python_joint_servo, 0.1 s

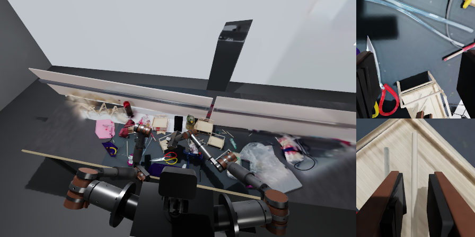R joints -42 102 63 -43 31 61 -44, 529 119 89, 20 51 -83, 97 -22 10, 13. L joints -117 -112 106 -118 30 138 -118, 434 299 222, 20 6 -98, 94 27 21, 46. Camera -130 -2 1259, 63 4 -78, 11 -99 3
right.servo_j([-0.725, 1.788, 1.094, -0.750, 0.546, 1.071, -0.770])
right.gripper.move(0.013)
left.servo_j([-2.045, -1.963, 1.854, -2.058, 0.521, 2.414, -2.065])
left.gripper.move(0.046)

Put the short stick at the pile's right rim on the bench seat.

right.servo_j([-0.703, 1.777, 1.083, -0.839, 0.543, 1.156, -0.714])
right.gripper.move(0.019)
